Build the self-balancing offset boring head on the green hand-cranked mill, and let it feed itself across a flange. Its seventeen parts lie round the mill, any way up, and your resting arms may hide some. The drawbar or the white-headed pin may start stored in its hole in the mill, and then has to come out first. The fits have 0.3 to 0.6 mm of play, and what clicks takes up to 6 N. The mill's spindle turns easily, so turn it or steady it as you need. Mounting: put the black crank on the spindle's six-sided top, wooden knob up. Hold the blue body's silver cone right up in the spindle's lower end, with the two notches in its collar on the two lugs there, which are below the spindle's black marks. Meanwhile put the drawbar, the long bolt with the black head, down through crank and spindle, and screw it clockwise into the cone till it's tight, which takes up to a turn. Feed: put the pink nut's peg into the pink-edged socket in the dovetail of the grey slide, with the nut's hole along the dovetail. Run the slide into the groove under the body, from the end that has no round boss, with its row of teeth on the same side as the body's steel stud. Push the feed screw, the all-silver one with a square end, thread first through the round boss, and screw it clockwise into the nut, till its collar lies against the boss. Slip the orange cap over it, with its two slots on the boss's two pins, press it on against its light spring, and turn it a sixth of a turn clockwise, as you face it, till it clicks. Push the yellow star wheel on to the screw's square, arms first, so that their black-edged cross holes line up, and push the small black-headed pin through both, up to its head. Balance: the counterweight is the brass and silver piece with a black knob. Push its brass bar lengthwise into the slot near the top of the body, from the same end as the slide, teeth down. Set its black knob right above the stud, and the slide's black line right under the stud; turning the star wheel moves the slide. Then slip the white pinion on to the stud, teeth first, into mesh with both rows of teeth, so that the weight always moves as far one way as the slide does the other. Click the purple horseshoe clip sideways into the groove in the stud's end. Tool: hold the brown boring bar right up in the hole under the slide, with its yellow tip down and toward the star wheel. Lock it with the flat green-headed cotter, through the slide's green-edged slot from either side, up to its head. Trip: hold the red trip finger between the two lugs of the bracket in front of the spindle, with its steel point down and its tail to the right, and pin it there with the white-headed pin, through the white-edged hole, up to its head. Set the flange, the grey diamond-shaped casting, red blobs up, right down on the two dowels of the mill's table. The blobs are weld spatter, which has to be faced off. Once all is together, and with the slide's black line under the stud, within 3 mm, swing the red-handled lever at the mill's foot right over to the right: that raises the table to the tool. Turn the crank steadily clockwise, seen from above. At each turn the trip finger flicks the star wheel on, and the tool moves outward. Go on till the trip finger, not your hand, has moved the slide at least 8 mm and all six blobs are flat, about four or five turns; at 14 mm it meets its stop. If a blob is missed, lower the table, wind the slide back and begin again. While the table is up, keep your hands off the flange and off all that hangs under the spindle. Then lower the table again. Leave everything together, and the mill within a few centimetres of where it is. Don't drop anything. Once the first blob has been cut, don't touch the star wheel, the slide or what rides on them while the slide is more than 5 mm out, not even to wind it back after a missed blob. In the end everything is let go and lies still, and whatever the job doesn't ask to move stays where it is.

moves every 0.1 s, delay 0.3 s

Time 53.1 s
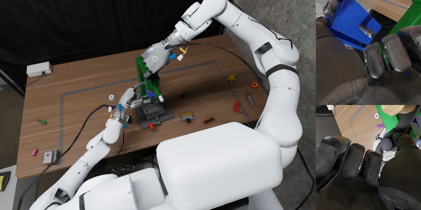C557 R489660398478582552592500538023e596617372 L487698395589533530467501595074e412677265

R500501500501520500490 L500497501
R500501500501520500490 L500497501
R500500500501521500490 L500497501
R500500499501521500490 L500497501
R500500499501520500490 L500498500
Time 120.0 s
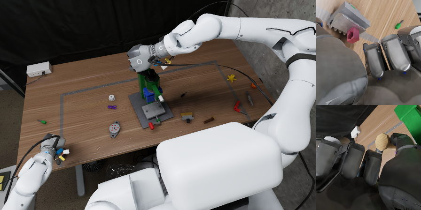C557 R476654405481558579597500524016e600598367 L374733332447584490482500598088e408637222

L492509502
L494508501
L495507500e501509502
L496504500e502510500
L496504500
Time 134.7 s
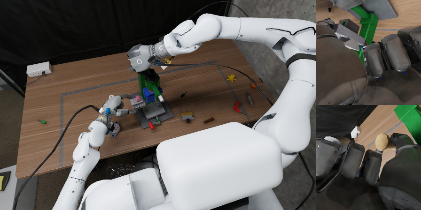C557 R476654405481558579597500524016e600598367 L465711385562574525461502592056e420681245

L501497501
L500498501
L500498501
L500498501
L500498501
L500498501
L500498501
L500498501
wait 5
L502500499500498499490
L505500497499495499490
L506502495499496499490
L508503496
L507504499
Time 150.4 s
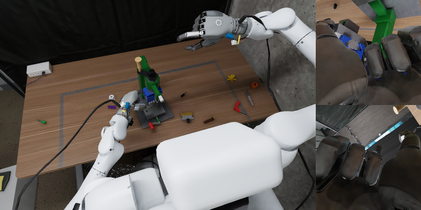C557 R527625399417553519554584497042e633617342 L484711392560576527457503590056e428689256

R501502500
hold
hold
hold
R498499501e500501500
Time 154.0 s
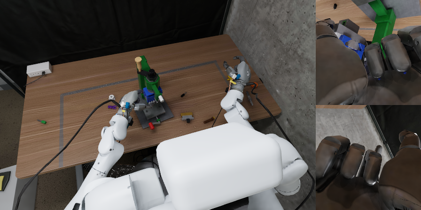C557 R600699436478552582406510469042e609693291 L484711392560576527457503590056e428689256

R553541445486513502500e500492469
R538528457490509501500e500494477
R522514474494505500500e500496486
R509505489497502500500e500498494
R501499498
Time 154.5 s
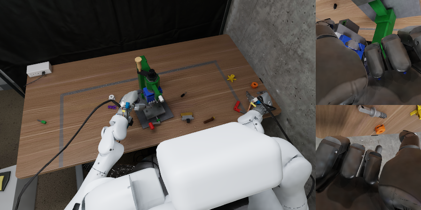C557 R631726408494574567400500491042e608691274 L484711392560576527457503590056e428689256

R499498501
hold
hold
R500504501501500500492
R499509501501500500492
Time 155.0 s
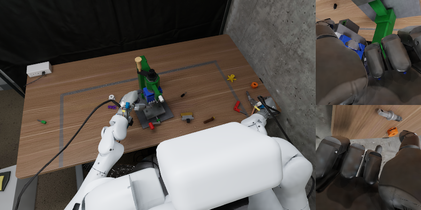C557 R633728406495576565400500493042e608690271 L484711392560576527457503590056e428689256

R499513499
R499509500
R500507500
R500506501
R499508500
R499508500
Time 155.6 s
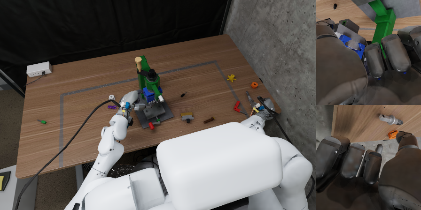C557 R633731406495575566400500493033e607690271 L484711392560576527457503590056e428689256

R499507500
R500504500
hold
hold
hold
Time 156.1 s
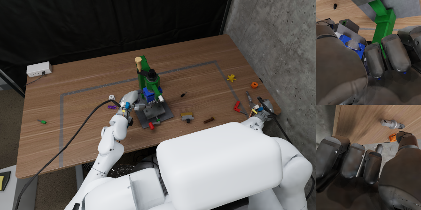C557 R633734406495575565400500493033e606691271 L484711392560576527457503590056e428689256

R501508506500502500500
R502516511500503500500
R501519514500503501500
R501516512500503501500
R501513510
R500508506
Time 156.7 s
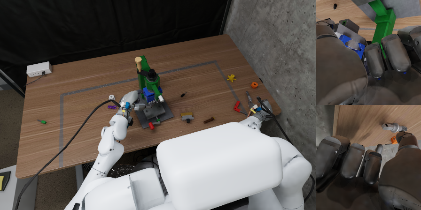C557 R634739409497576565400500496033e604693274 L484711392560576527457503590056e428689256

R500506505500501500500
R500506505
R499506506
R500504504
R500503504
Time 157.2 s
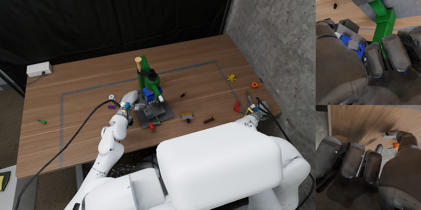C557 R634744412499576566400499499033e602695279 L484711392560576527457503590056e428689256

R499504505
R499505506
R500504504
R500501502
hold
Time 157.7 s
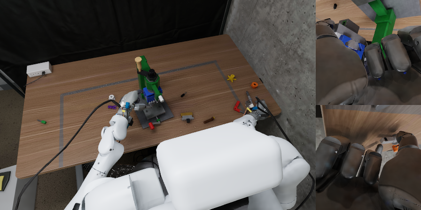C557 R634746414499576566400499499033e601695281 L484711392560576527457503590056e428689256

hold
hold
R500500501500500500468
R500500501500500500468
R500500500500500500494
hold
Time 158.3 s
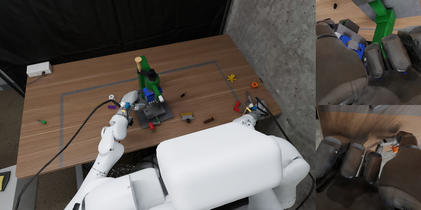C557 R634746414499575566400499499007e601696282 L484711392560576527457503590056e428689256

hold
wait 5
R500489500
R500477500
R486461502505493498499
R471454503508485497499
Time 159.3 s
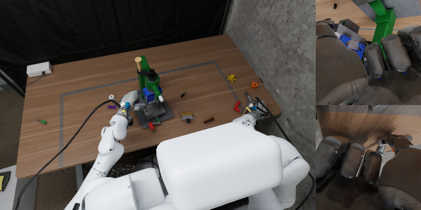C557 R634746414499576565400499499004e603695280 L484711392560576527457503590056e428689256

R455461500510477496499
R447467498511473495499
R443473496511471494499
R443475496512471494499
R443478497512472494499
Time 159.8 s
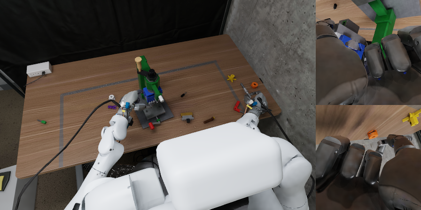C557 R618726416482566573404506472004e611688273 L484711392560576527457503590056e428689256

R445482497511472494499
R445483499511472494499
R446483500512472494499
R445484502512471494499
R445483504513471494499
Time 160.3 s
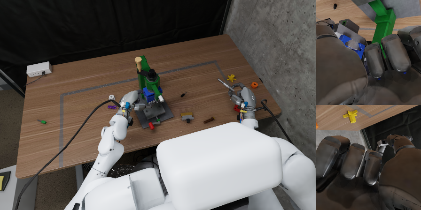C557 R589713416451553570431525432004e624679273 L484711392560576527457503590056e428689256

R445484505513472494499
R445486506513472495499
R444487507513472495499
R444487508514472495499
R444487509514473496499
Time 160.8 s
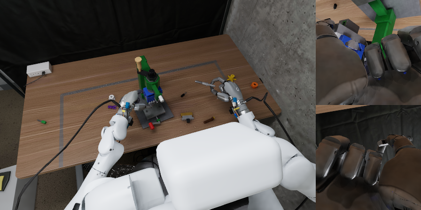C557 R560706415425546548475547415004e628677293 L484711392560576527457503590056e428689256

R444487511513473496499
R454487509510481497499
R463487507507488499499
R471492499503494500499
R475496494
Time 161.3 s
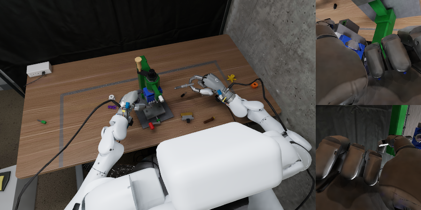C557 R534703416414546520517564425004e620679320 L484711392560576527457503590056e428689256

R485497495
R494499496
hold
hold
hold
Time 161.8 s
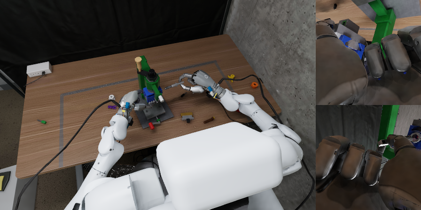C557 R524701414413546516521565427004e616680326 L484711392560576527457503590056e428689256

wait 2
R497499498
R495499496499501499499
R494500495
R495500494499500498499
R495501495
R497500497
R496501497
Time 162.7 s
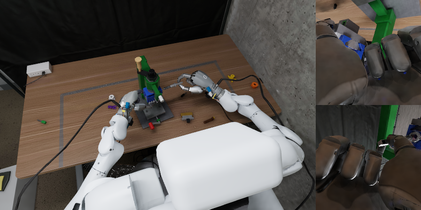C557 R522701413414548517521564426004e617681324 L484711392560576527457503590056e428689256

R494500497
R495500497
R495500497
R494500498
R493500497
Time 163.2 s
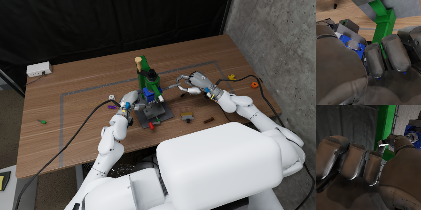C557 R520701411414548517522564426004e617681323 L484711392560576527457503590056e428689256

R493500496
R493501496
R493500496
R493500496
R492500496
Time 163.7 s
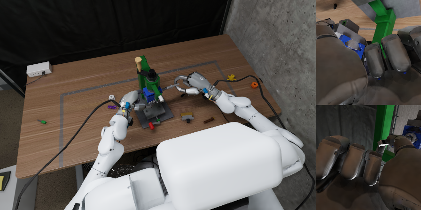C557 R518701411414548517521564426004e617682322 L484711392560576527457503590056e428689256

R493500496
R493500496
R493500496
R493500496
R493500496
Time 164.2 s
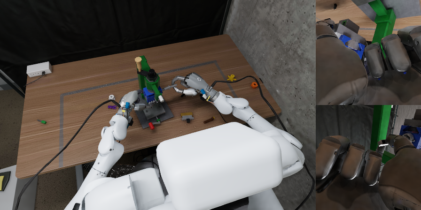C557 R515701409414548517521564426004e616683321 L484711392560576527457503590056e428689256

R492500496
R493500496
R493500496
R493500496
R493500496
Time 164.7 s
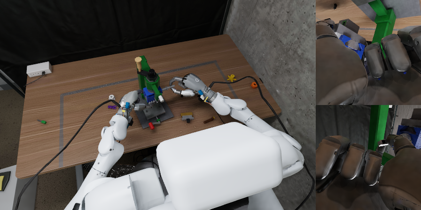C557 R512701408414548517521564426004e616684320 L484711392560576527457503590056e428689256

R493500496
R492500496
R493500496
R495500497
R497500498
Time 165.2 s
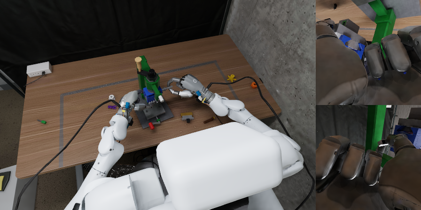C557 R509701406414548517521564426004e615684319 L484711392560576527457503590056e428689256

R497500498
R497500498
R497500498
R497500498
R497500498
R497500498
R498500499497499499499
R499500500495500498499
R499500499489500494499
R498500499483500492499
R498500498480500489499
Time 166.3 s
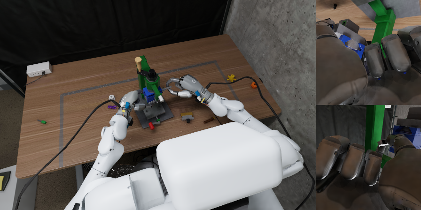C557 R508701406415551513522558422004e617683318 L484711392560576527456503590056e428689256

R498500498477500488499
R499499498476499487499
R499499498476499487499
R499499499476499488499
R498499499477499488499
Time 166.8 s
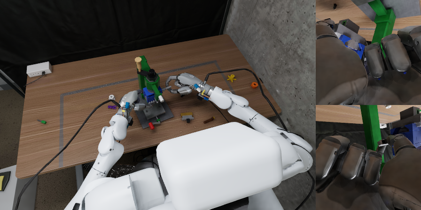C557 R508701406424565492529522407004e622678319 L484711392560576527456503590056e428689256

R498499499477499487499
R498499499476499487499
R498499500476499487499
R498499500475499488499
R497499500475499488499
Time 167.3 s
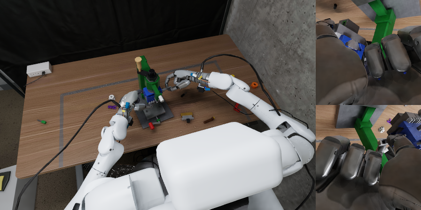C557 R508701406439569461529474408004e622671330 L484711392560576527457503590056e428689256

R497499500475498488499
R497499500475498488499
R496500500474499488499
R496500500474499487499
R496499500474499487499
